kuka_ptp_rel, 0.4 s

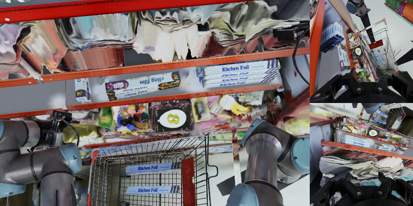R joints 34 -137 104 -80 -59 -43, 338 -402 503, 61 2 -79, 8 99 9, 87. L joints 77 -102 119 -116 -120 -62, 411 288 255, 1 -52 -86, -73 58 -36, 72. Camera 58 162 1226, 32 -16 -94, -45 -89 0

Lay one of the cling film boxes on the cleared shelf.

R: PTP_REL {A1 1.66, A2 1.23, A3 -2.49, A4 1.32, A5 -1.93, A6 1.70}
L: PTP_REL {A1 0.45, A2 3.04, A3 2.26, A4 -5.34, A5 -4.45, A6 -5.00}
